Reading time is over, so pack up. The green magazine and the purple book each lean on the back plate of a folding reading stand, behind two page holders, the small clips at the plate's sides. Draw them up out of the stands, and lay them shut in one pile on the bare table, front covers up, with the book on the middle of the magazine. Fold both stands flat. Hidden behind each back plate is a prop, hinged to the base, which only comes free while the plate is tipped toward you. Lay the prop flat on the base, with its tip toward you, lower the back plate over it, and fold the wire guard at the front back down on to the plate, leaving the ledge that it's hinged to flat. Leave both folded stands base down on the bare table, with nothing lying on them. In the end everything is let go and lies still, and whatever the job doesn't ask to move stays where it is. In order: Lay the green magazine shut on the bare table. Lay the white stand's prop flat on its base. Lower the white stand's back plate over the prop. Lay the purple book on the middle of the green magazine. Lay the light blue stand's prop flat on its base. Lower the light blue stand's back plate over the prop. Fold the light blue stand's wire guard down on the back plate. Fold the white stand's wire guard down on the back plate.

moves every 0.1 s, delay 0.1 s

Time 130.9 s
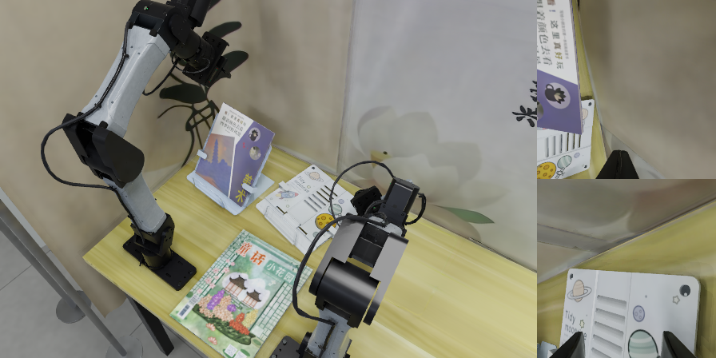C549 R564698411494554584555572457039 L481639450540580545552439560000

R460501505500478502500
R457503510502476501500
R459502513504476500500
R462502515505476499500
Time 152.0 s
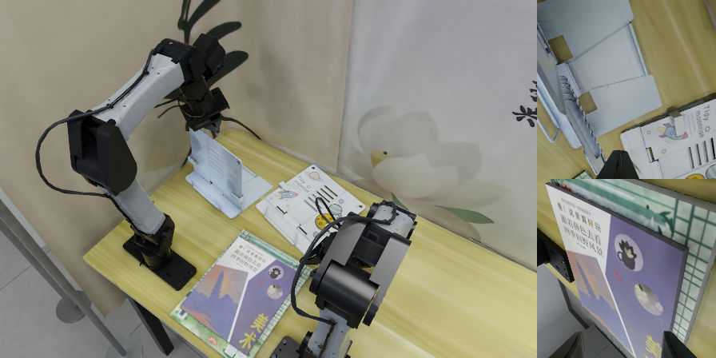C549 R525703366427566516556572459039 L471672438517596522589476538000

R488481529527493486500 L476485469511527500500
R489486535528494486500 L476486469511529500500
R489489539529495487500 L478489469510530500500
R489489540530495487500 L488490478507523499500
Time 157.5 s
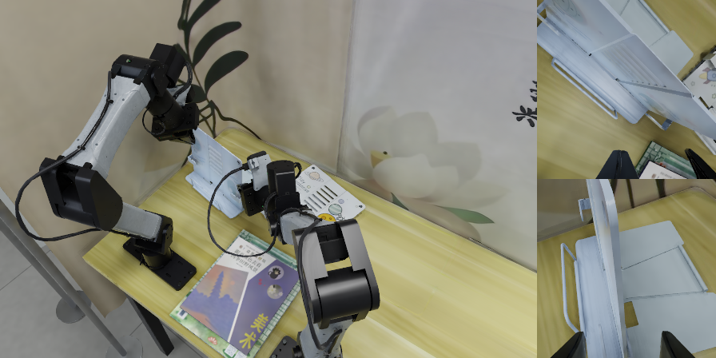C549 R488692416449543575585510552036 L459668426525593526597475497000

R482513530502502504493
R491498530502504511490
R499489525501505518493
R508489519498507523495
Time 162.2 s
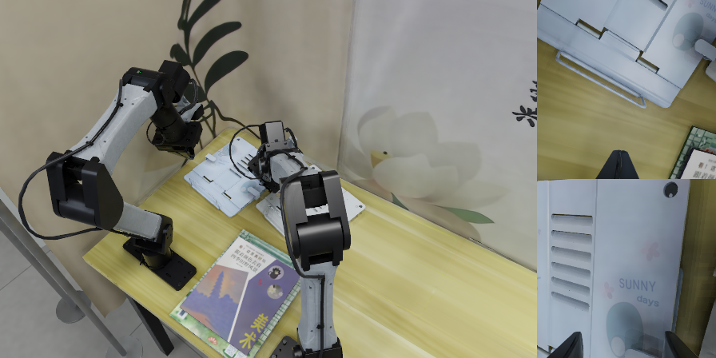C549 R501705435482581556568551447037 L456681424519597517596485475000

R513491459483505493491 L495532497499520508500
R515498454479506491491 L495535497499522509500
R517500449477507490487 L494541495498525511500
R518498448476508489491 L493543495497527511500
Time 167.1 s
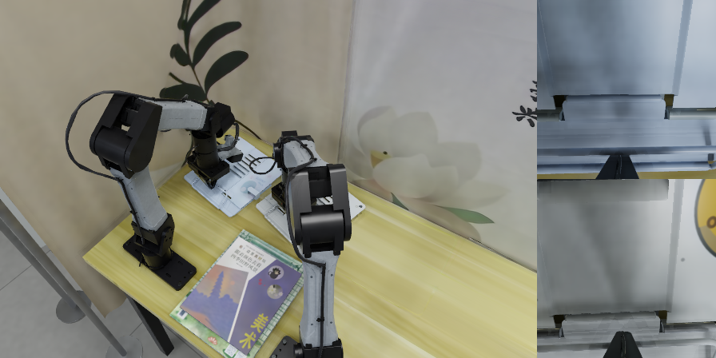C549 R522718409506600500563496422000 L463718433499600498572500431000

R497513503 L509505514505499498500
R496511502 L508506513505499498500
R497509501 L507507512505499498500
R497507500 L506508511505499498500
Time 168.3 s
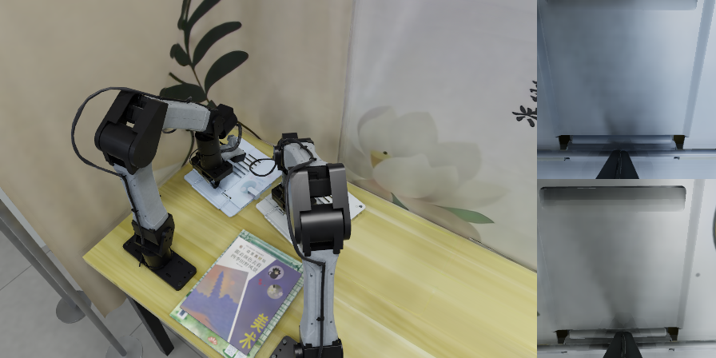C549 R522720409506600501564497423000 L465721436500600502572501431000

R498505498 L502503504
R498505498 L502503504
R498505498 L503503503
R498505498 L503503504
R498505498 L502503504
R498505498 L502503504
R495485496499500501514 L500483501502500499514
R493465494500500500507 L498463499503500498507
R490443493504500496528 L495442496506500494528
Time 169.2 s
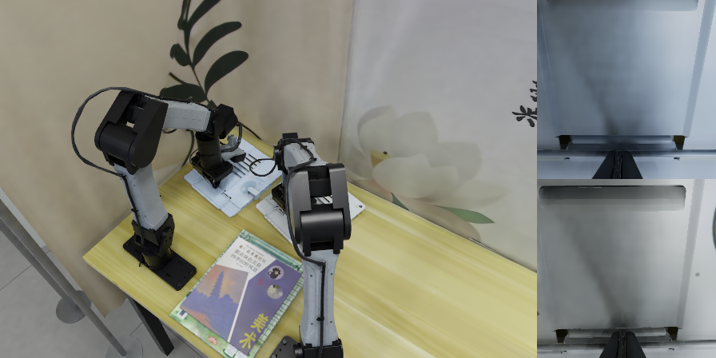C549 R522720409505600500564496423006 L465721436500600502573501431006

R489423494509500492522 L493424494510500490522
R487410493514500488540 L490419488512500488540
R492428494512501489530 L490444486506500492530
R497432491511503488517 L490449484505501492517
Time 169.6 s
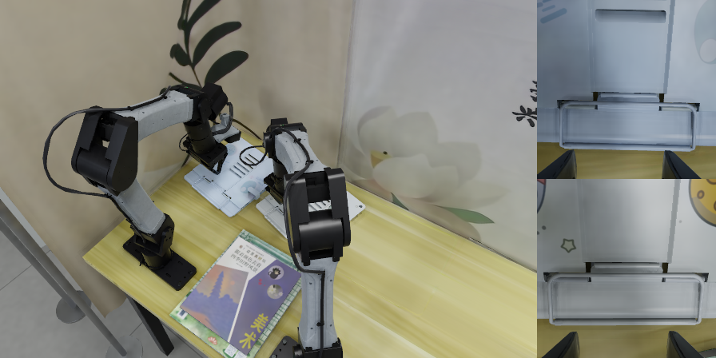C549 R516700408511599508566499425058 L464698436510598517574504433057

R503456491506504490500 L493469486501502495500
R504468493505503492500 L494477490501502496500
R504475495505502495500 L497484493501502497500
R504477497505502497500 L499489495
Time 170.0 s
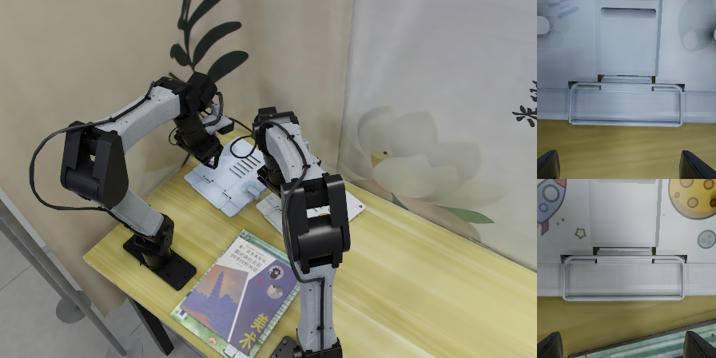C549 R516695407517598509565496424060 L463693434513598518574503432059

R502478499506502498500 L499489497
R502478499506502498500 L499489498502501497500
R501480501506501498500 L499490499502501498500
R500486501504500499500 L500492499
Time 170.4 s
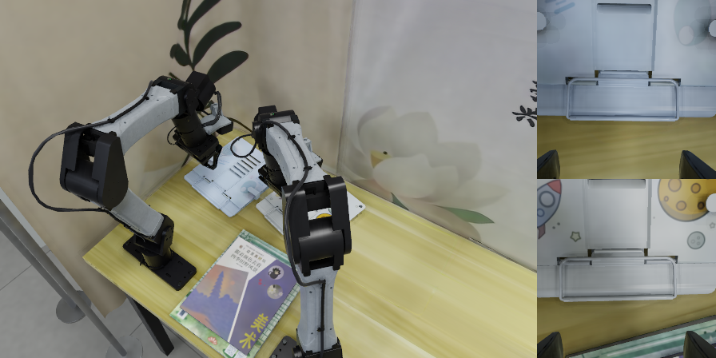C549 R517692406519598511564496423060 L462692433514598517573502432059

R500494501 L501496500
hold
R500503500
R499503501
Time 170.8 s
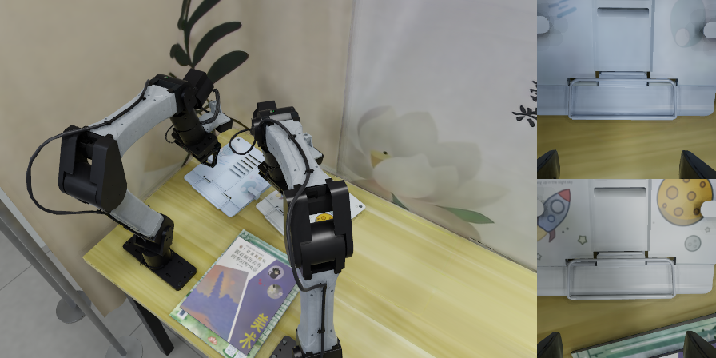C549 R517688406520597514563498423060 L462690433515597518573502431059

R499502501
R499502501
R499502501
R499502501
R499502501
R499502501
R499502501
R499502501
R499502501
R499502501
R500502500
R500502500
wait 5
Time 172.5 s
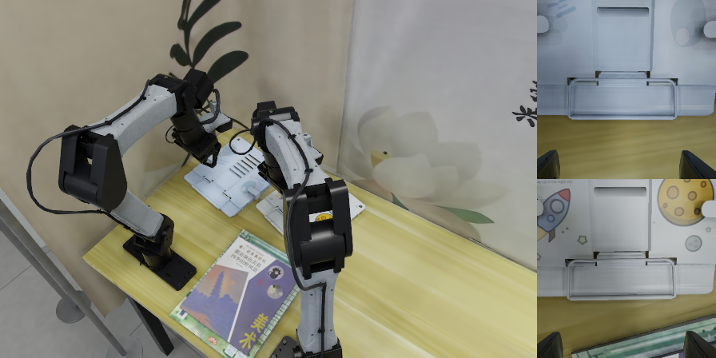C549 R517689406520597513563498423060 L462690433515597518573502431059

done
